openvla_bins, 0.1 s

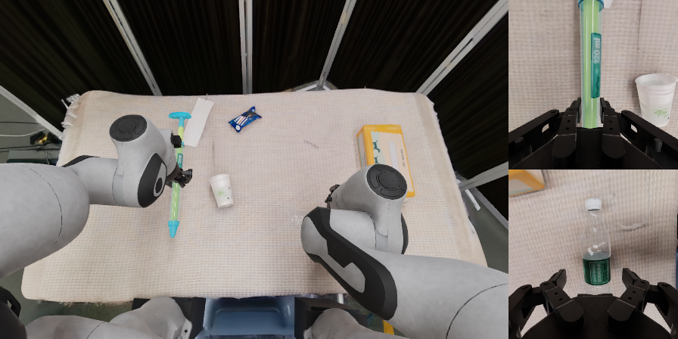R 210 136 756, -5 36 93, -18 92 -36, 85. L -238 41 803, 0 37 93, 100 -3 1, 25. Camera 856, 0 -36 -93

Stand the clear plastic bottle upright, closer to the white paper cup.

128 128 128 128 128 128 254 119 131 129 128 118 103 1
